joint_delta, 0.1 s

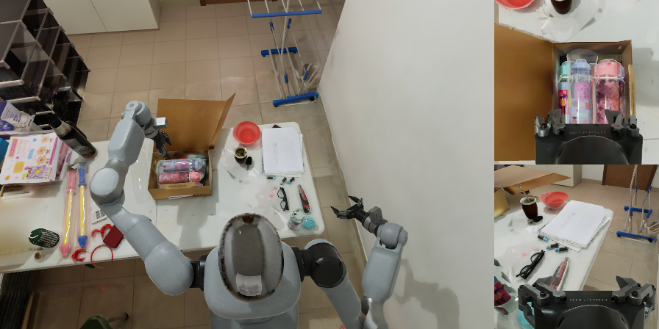R joints -109 63 84 114 14 -27 -66, 297 -448 194, 72 33 -61, 42 -91 -1, 102. L joints -32 -46 81 -51 -24 5 83, 609 350 258, -1 -18 -98, -100 3 0, 73. Camera -85 7 1404, 45 -3 -89, -8 -100 -1

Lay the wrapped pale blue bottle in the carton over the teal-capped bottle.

done
